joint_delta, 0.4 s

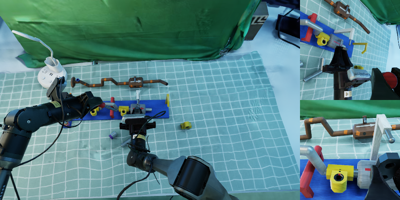R joints 61 121 -63 76 -56 -36, 386 3 77, 94 2 -35, 1 -100 -3, 24. L joints -14 75 -77 -35 54 -27, 334 126 296, 49 -59 -65, 20 -65 74, 18. Camera 48 -27 902, 43 -3 -90, -3 -100 2

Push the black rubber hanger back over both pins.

R500509502498483496487 L500500500500500500485
